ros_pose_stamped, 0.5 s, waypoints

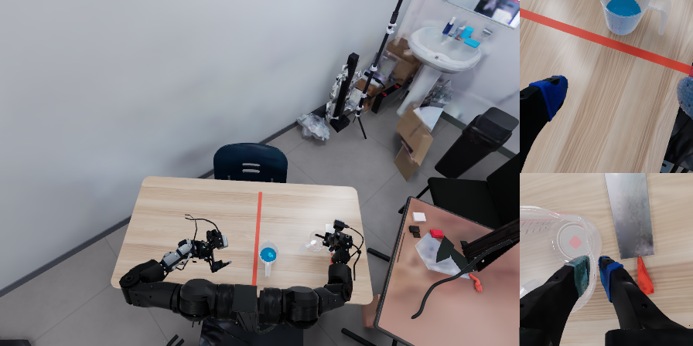R 336 -332 80, 29 9 -95, -22 -96 -16, 7. L 225 115 200, 23 -67 -71, -95 -33 0, 90. Camera -118 -34 1354, 54 3 -84, 6 -100 1
right_pose: {position: {x: 0.3360, y: -0.3325, z: 0.0797}, orientation: {x: -0.980, y: 0.124, z: -0.140, w: 0.065}}
right_gripper: {position: 0.0071}
left_pose: {position: {x: 0.2253, y: 0.1146, z: 0.1998}, orientation: {x: 0.752, y: -0.536, z: 0.312, w: 0.223}}
left_gripper: {position: 0.0900}

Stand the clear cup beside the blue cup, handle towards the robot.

right_pose: {position: {x: 0.3360, y: -0.3325, z: 0.0857}, orientation: {x: -0.980, y: 0.122, z: -0.140, w: 0.066}}
right_gripper: {position: 0.0000}
left_pose: {position: {x: 0.2254, y: 0.1140, z: 0.2000}, orientation: {x: 0.749, y: -0.540, z: 0.311, w: 0.226}}
left_gripper: {position: 0.0902}
